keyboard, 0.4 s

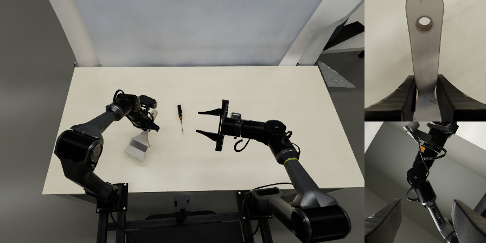R 76 630 321, -93 24 28, -13 49 -86, 53. L -139 852 408, 17 98 6, 87 -12 -48, 22. Camera 953, 2 89 46, 100 -2 0

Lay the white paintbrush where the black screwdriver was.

R> r1 w1 L> a10 f34 w12 k6 q8 j4 x22
